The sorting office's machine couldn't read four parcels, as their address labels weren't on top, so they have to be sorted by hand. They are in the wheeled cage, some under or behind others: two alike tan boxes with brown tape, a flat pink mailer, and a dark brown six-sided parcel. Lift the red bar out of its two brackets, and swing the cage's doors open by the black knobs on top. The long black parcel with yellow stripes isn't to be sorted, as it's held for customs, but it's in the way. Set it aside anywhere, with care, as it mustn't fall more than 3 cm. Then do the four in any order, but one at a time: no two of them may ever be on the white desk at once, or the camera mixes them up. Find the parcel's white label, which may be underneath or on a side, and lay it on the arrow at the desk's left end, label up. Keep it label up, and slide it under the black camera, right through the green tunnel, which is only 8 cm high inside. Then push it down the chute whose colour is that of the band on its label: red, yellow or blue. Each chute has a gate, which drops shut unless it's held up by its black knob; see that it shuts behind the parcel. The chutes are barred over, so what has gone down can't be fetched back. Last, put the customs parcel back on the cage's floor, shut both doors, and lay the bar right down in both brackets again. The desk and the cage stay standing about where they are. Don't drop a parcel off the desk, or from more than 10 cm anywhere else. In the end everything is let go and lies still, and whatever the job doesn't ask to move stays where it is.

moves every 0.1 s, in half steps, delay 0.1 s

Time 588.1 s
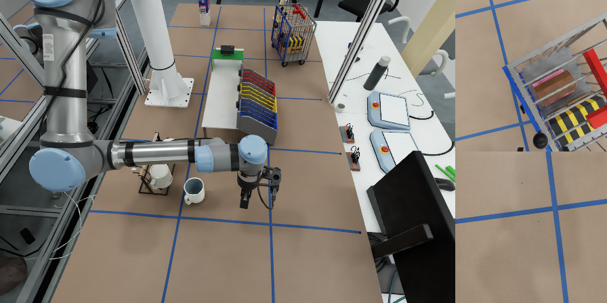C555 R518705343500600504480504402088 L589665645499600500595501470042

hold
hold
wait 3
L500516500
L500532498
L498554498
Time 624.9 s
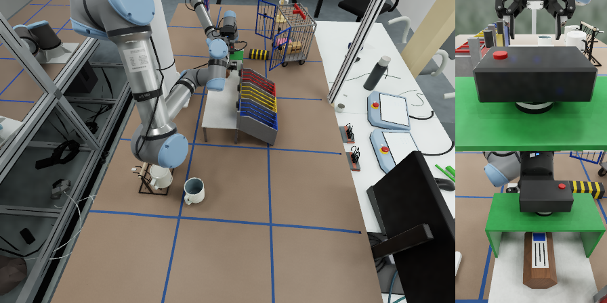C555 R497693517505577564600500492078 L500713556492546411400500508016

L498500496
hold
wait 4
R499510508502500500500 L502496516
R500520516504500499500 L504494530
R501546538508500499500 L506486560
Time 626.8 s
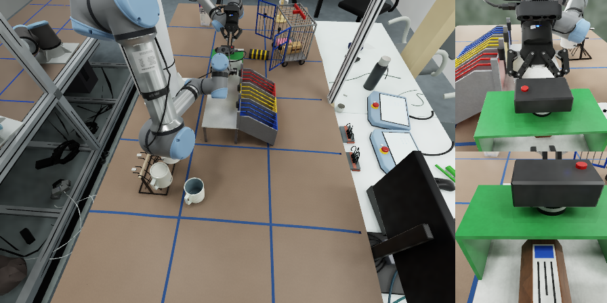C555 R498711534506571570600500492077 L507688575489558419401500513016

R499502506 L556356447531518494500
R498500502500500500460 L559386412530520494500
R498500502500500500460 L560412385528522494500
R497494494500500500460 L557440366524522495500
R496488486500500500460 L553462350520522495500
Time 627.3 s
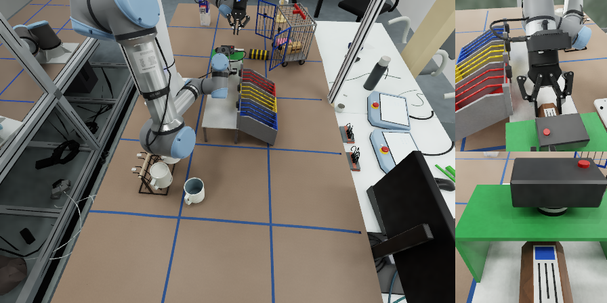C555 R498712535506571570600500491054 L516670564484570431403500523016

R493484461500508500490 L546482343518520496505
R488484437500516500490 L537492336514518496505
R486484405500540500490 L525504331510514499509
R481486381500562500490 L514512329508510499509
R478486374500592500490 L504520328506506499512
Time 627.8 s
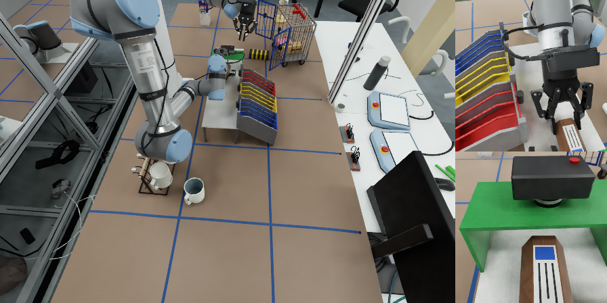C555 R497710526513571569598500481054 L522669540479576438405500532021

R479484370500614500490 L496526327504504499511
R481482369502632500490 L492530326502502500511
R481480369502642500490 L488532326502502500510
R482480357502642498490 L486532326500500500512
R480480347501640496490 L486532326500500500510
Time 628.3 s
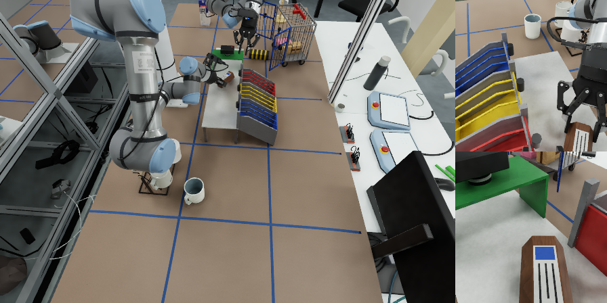C555 R494709507551572547567501426054 L521673514478577440406500534034

R483484333501616496490 L484532329500500500511
R485490320501596494490 L484532329500500500510
R488494314501576496490 L484532329500500500505
R490500308499562496490 L484532327
R490502312500554498490 L484532329
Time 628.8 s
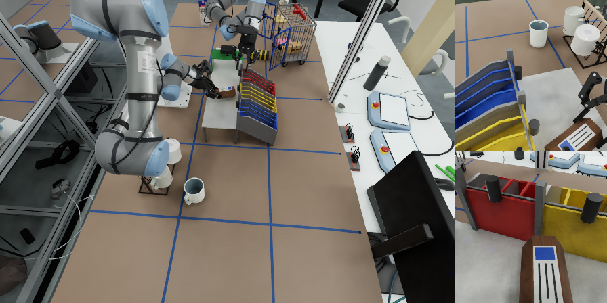C555 R491708481569571513518500402054 L519678489478577440406500534045

R491504316500548498490 L484532331
R492504342500540498490 L487528348
R495506366500534498490 L487524365
R496510404500524500490 L490518386
R498514436500516500490 L490516405
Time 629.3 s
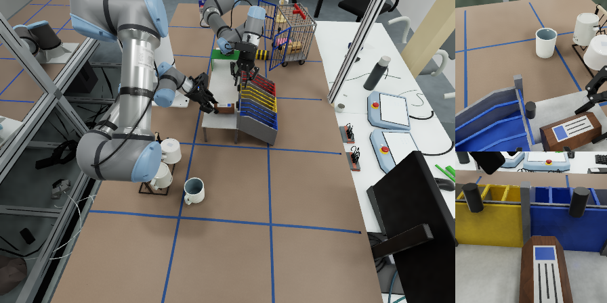C555 R490709457571571497496500400054 L517683466478577440406500534045

R499512462500510500490 L493510432
R499510480 L494506456
R500506488 L497502476
R501504492 L498500486
R501502494 L499498492
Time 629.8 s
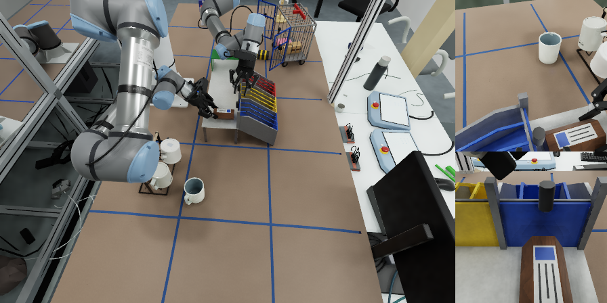C555 R490711453570571494492500400054 L516685458478577440406500534045

R501500496 L499498496
hold
hold
hold
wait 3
R500500500500500500527 L497510492
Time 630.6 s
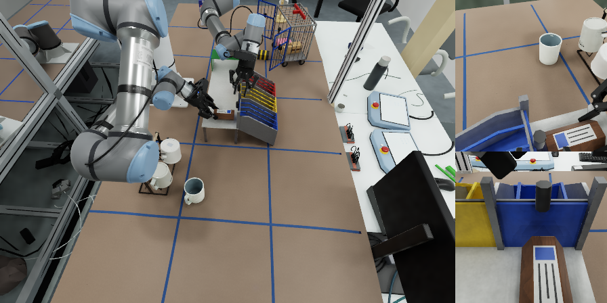C555 R490711452570571494492500400054 L516684457478577440406500534045

R498500500500500500527 L494518483
R498500500500500500527 L490534469
R498500500500500500527 L486548457
R488500502500500500522 L486548457
R478502503500500500506 L487544459
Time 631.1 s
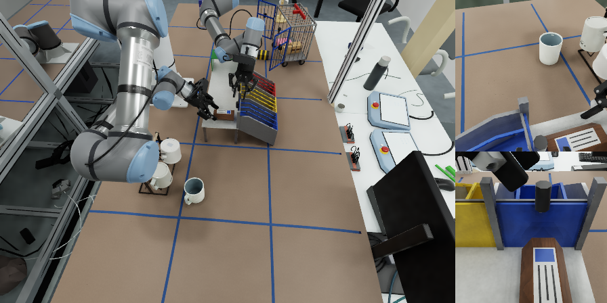C555 R490711452570571494492500400081 L515689453478577440406500534045

R460506505 L490530471500500500460
R446508507 L494518483500500500460
R448508507 L497510490500500500460
R452506504 L498504496
R466504502500498500460 L500502498500500500467
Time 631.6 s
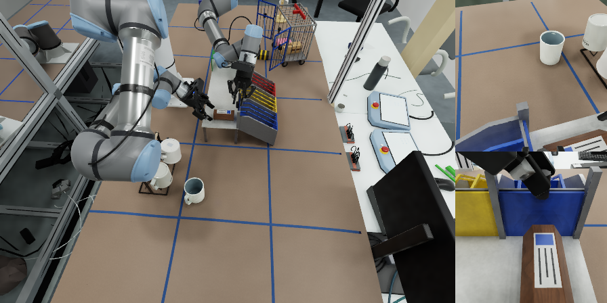C555 R483712453570571494491500400081 L514692450478577440406500534018

R478502503500498500460 L500500500500500500482
R488502502500500500460 L500488502500500500482
R494500501 L499474504500500500482
R498500500500500500460 L499454504
R498500500500500500464 L501436504
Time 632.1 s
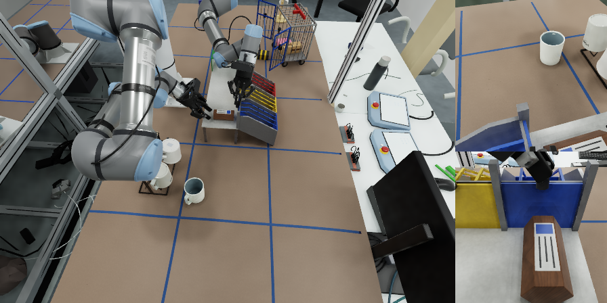C555 R481712453570571494492500400040 L514690450478577440406500534018

R512502500500500500476 L501426506
R524504499500500500476 L501420504
R552504495499500494489 L501428504
R574506495500500488500 L502438504
R596504494499500480500 L502454504
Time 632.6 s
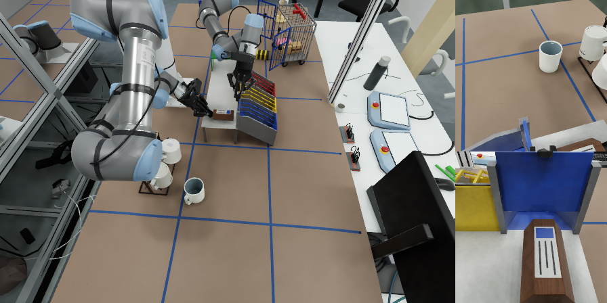C555 R484712453571570494492499400016 L514680450478577440406500534018

R612502492499500474500 L502468504
R620500491498500472500 L502482504
R622498490498500470500 L502490504
R606498493499500474500 L504494501
R588498495497500478500 L504496501
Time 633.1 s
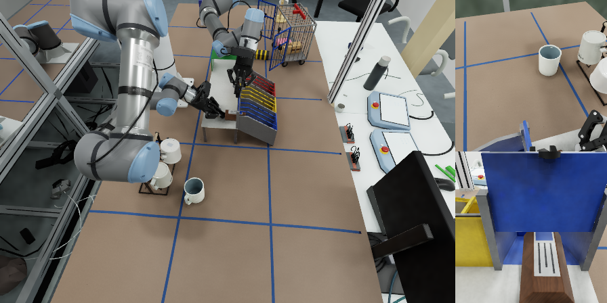C555 R501713452580560493492500400016 L513676450478577440406500534018

R562498496498500486500 L504498501
R538498497499500492500 L504498501
R522498499 L504498501
R512500498 L504498501
R508500499 L504498501
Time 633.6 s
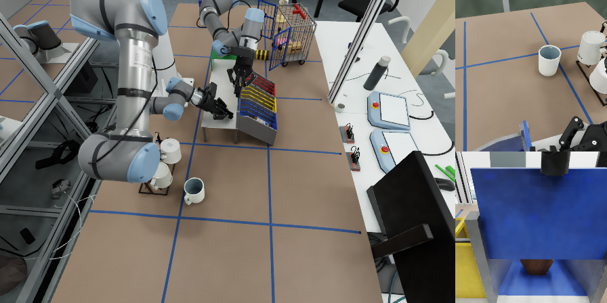C555 R508712451583555493492500400016 L513676450478577440406499534018

R504500499
hold
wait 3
R490492501501500506500 L500514502
R480484503502500514500 L500528502
R454460504502500528500 L500548502
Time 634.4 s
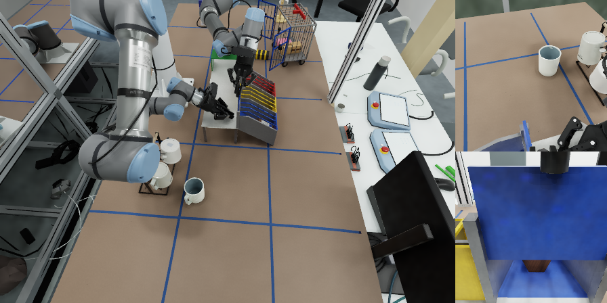C555 R508712451583556493492500400016 L514676450478577440406500534018

R434438502503500540500 L500568502
R422424504504500544500 L498584502
R418418504504500544500 L498590502
R430428503503500536500 L498582502
R444442501502500528500 L498572502
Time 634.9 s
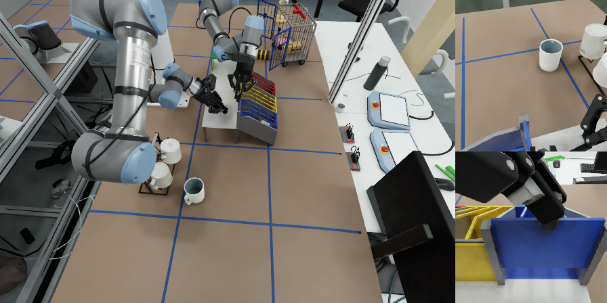C555 R498702452570571495492500400016 L514685450478577440406500534018

R464462499500500518500 L498552502500500500527
R478476499499500510500 L498536502500500500527
R488488498 L498522502500500500527
R494494497 L498514502500500500527
R498496496 L499494508500500500521
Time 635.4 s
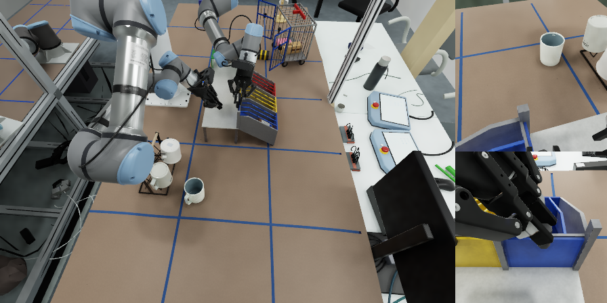C555 R494698453564576495492500400016 L514691450478577439406500534039

R498498498 L500478516500500500506
L507434537
L513392557
R498498514500494500500 L522382610500488500500
R498494531500488500500 L524384656500476500500
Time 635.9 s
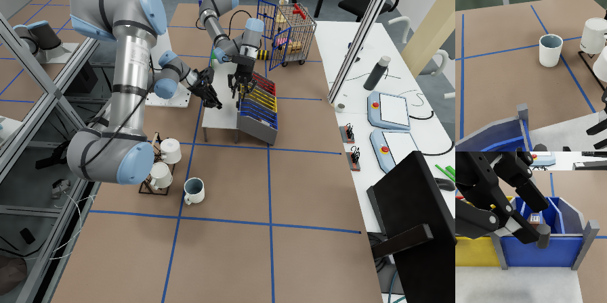C555 R494698452564576495492500400016 L515683455478577439406500534045

R495484573502470498500 L522410705500462500500
R492476614502452498500 L521436739500452500500
R490466659501434496500 L519456760500446500500
R486460689501420496500 L519468772500442500500
R486458709501404496510 L519474776500440500500
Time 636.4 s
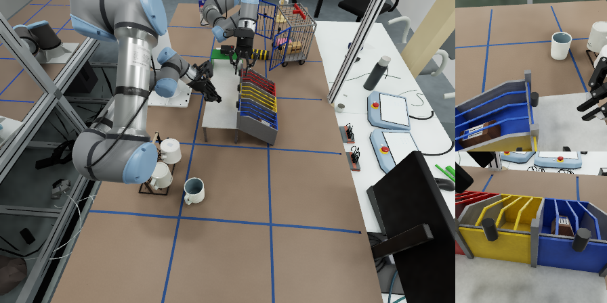C555 R492695467564576509514500401016 L519673488492577436401500512045

R490460721501392496510 L517476778500440500500
R500472708501376496540 L518476780500438500500
R512484690501364496540 L518476780500438500500
R519494667500356498540 L518478780500438500500
R525500650500354498540 L518478780500438500500
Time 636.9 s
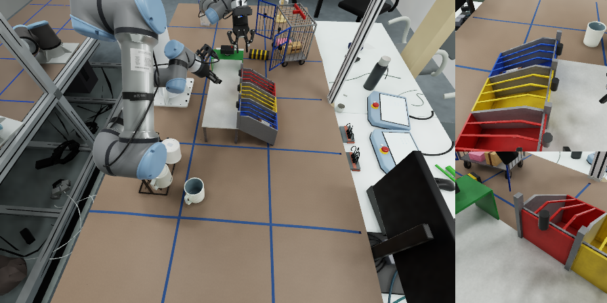C555 R492692498547577544568500427040 L522670529512577437402500480045

R526502624500368498540 L521482778500436500500
R523502604500382498526 L525486777498434498500
R520500578502408498517 L536504770495430495510
R518498558502430500515 L550522764495424491510
R513498537502456500500 L568550747492418487519
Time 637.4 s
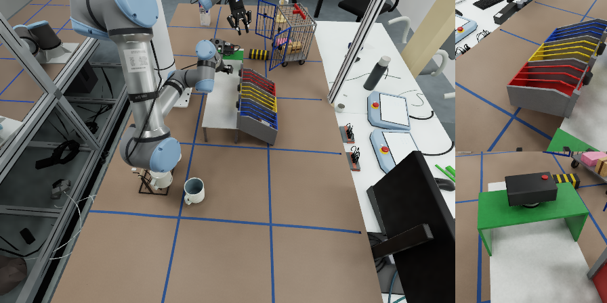C555 R494693514512577563598500480080 L527670571534576445414501448045

R509498523500474500500 L582572733492412483519
R508498513500486500500 L594596716489406479525
R505498507500494498500 L605612702489404475523
R504498503 L612626695489402473526
R504498501 L615634691489400473524
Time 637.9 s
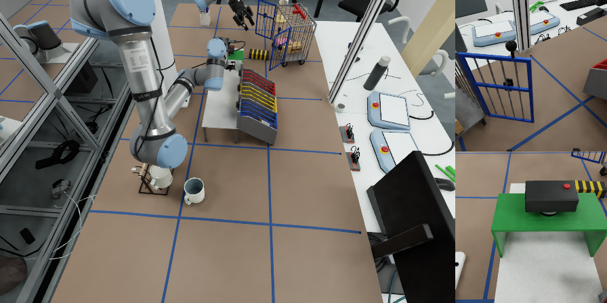C555 R495693517505577564600500491081 L541684604563569466449504414075

R504500501 L617636689488400471513
R504500501 L617638687488400471510
L619636674490408471500
L621634660490418473500
L626628631493438475500
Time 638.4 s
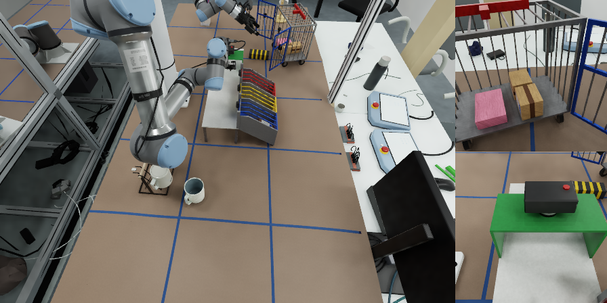C555 R496693517506577564600500492081 L559705632582558500498503400087

L631622606495456478500
L629608580497472480500
L622596559500484484500
L600574542500492488500
L578556528501496492500
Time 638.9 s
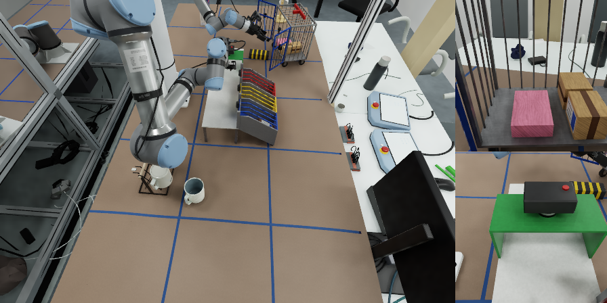C555 R496693517506577564600500492081 L578723646586549515517500401087

L553534517
L531518508
L517508504
L508502501
L504500499
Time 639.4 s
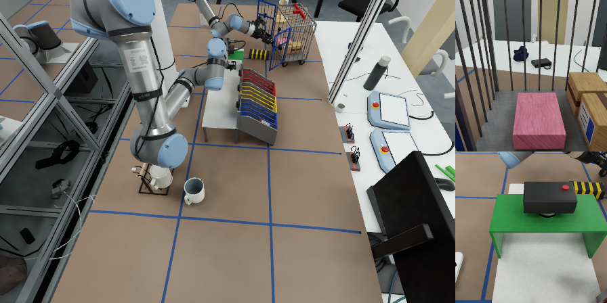C555 R496693517506577564600500491081 L584727648587547516518500402087

L504498498
L502498498
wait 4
L510504503
L521508505
L544518511
L562528514
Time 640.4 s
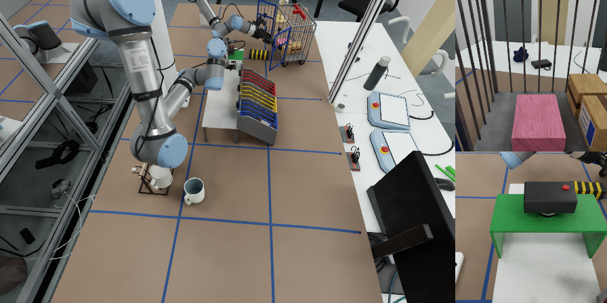C555 R496693517506577564600500491081 L586728648587547516518500402087

L575532517
L581536518
L570530515
L558526513
L539518509500502500460
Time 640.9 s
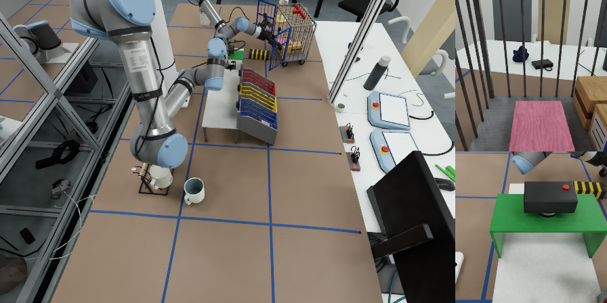C555 R496693517506577564600500492081 L597732651587547516518500402087

L523512505500502500460
L510506503500502500460
L504504501
L500502502500500500460
L500502500500500500460
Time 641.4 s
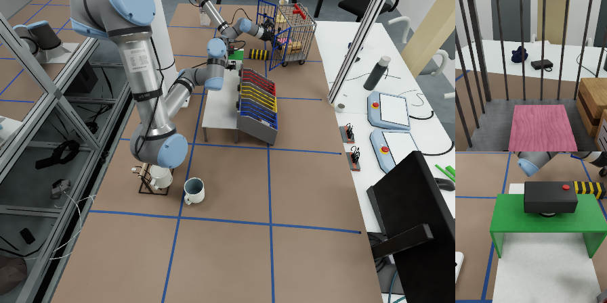C555 R496693517506577564600500492081 L600733651587547515517500402071

L492488499500500500460
L486474498498500500460
L460450489496496502490
L437430482493494507490
L401404468487490512490
